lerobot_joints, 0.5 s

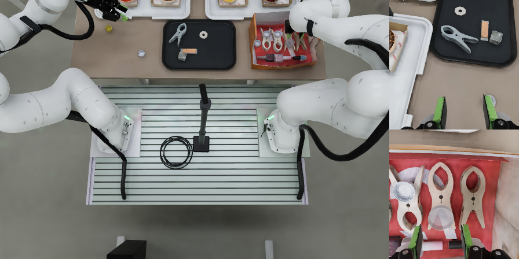R joints 14 -35 -17 -162 -12 130 6, 341 -420 89, 1 0 -100, 3 -100 0, 51. L joints -48 -45 52 -151 -12 122 82, 377 305 181, -1 -70 -71, -98 -14 15, 48. Camera -315 8 1108, 22 1 -98, 1 -100 -1
{"right_j1.pos": 13.6, "right_j2.pos": -34.5, "right_j3.pos": -16.7, "right_j4.pos": -161.7, "right_j5.pos": -12.4, "right_j6.pos": 129.8, "right_j7.pos": 6.3, "right_grip.pos": 58, "left_j1.pos": -47.7, "left_j2.pos": -45.2, "left_j3.pos": 51.7, "left_j4.pos": -150.8, "left_j5.pos": -12.4, "left_j6.pos": 122.3, "left_j7.pos": 81.5, "left_grip.pos": 55}

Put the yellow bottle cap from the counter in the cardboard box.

{"right_j1.pos": 13.5, "right_j2.pos": -39.2, "right_j3.pos": -17.0, "right_j4.pos": -155.7, "right_j5.pos": -10.9, "right_j6.pos": 118.8, "right_j7.pos": 4.2, "right_grip.pos": 58, "left_j1.pos": -44.2, "left_j2.pos": -39.9, "left_j3.pos": 48.0, "left_j4.pos": -148.6, "left_j5.pos": -8.6, "left_j6.pos": 121.2, "left_j7.pos": 75.4, "left_grip.pos": 54}
